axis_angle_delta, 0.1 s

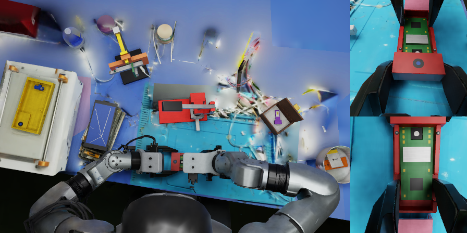R 152 -70 24, 0 36 -93, 100 0 -1, 33. L 151 6 16, 1 -90 -43, -100 0 -3, 50. Camera 159 8 873, 14 0 -99, 4 -100 1

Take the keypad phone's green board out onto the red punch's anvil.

right position: 0.0 -0.7 0.4; rotation: -0.87 0.28 -0.39 1.6; gripper: 1.8
left position: 0.0 0.3 -0.3; rotation: 0.80 0.59 -0.10 1.2; gripper: 3.4
